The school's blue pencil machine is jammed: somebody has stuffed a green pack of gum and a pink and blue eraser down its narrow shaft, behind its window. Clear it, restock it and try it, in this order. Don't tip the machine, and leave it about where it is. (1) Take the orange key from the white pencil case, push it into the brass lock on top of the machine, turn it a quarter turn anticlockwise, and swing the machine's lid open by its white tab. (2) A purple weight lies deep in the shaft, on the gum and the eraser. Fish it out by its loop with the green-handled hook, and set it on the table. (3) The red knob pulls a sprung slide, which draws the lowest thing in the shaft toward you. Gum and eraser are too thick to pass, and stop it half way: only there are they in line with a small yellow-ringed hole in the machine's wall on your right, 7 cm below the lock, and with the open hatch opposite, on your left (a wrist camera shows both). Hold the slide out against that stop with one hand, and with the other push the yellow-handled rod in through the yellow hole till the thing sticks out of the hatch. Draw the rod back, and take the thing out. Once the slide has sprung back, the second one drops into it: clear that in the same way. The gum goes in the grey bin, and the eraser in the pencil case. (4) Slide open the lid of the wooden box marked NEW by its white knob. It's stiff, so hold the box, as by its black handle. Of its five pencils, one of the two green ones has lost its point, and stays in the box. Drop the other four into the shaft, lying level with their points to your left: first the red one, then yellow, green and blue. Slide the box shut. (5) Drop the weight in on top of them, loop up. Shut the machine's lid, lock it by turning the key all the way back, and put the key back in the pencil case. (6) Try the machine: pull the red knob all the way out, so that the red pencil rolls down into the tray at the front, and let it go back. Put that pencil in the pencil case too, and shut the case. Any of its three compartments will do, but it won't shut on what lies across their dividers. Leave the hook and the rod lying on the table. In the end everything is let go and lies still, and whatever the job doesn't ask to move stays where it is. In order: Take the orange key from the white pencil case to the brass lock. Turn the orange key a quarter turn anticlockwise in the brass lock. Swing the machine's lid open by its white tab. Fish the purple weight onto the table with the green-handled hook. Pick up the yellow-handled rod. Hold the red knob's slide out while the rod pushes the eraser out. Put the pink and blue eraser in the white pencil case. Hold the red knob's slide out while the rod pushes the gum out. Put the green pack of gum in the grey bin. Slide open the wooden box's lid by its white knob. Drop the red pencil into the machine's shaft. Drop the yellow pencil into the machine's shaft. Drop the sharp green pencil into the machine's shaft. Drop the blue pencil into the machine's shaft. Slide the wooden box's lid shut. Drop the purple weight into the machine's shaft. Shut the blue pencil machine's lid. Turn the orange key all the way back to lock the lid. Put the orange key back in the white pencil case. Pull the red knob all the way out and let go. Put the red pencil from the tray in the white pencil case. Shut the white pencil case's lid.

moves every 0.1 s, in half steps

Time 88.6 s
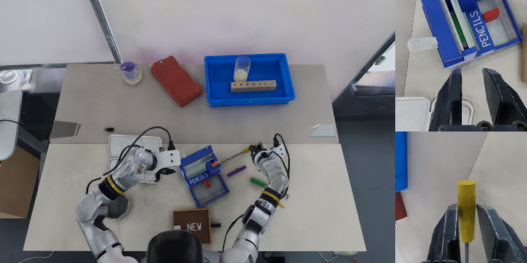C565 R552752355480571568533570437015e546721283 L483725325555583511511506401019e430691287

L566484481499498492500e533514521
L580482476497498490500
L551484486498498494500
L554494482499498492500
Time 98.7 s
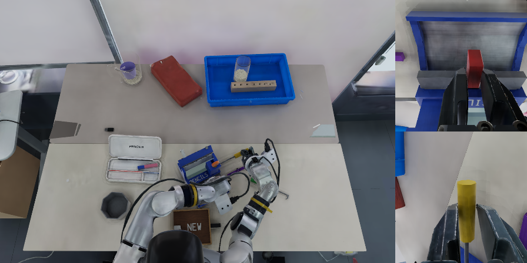C565 R543752350480571568533570437015e537729280 L511751314490598519411500454012e475691291

R486500493 L502502496
R486498495 L502500496
R480500494
R476500494 L502502496
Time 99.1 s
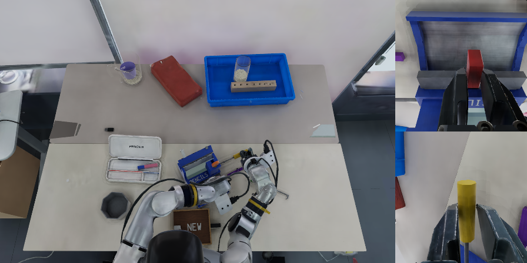C565 R542751349482571568532570436015e536731279 L511751314490598519411500454012e475691291

R476500494 L502502496
R476500494 L502502496
R476500494 L502502496
R476500494 L502502496
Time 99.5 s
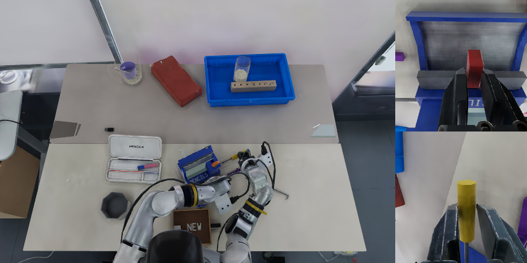C565 R540751347482571568531570436015e533732278 L511751314490598519411500454012e475691291

R474500494502494500490 L502502496
R474500494502494500490 L502500496
R476500494 L502500496
R475500492 L502502496
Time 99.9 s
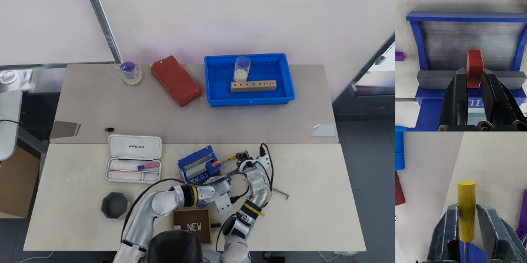C565 R539751346482570569530571436015e532733277 L511751314490598519411500454012e475691291

R471502492500494500490 L502502496
R500500500500500500490 L502502496
R500500500500500500490 L502502496
hold
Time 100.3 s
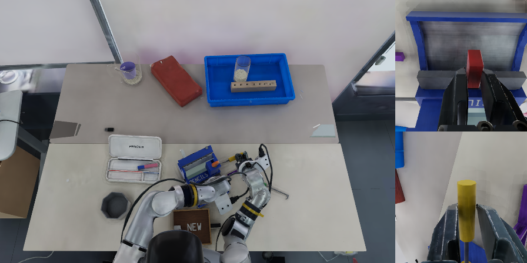C565 R538751346482570569531571436016e531733276 L511751314490598519411500454012e475691291

R492500499
R494500500
R494502500
R492502501498496500490
R488504501498494502490
R486506503496492502490
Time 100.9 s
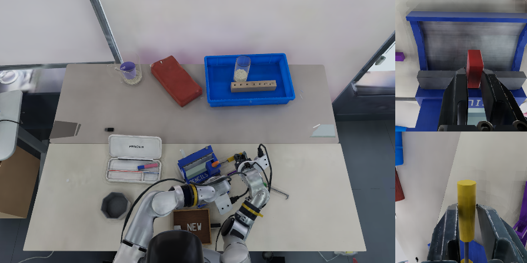C565 R537752345480570568531571436016e531733276 L511751314490598519411500454012e475691291

R486504505496490502490
R484502503496492502490
R480502498496492502490
R478500496498494500490
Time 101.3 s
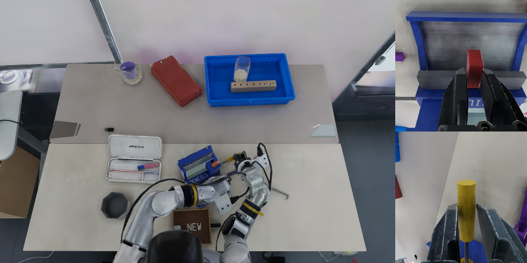C565 R536752345478572566531570435016e531733277 L511751314490598519411500454012e475691291

R472500496500494500490
R470500496502494500490
R478502494
R484502495e482500503 L502502496
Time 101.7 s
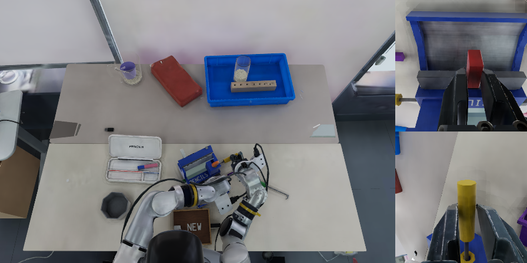C565 R532752345477571567532570436016e529734276 L511751314490598519411500453012e475691290

R488502497e486498505
R494502500
R498502500
hold
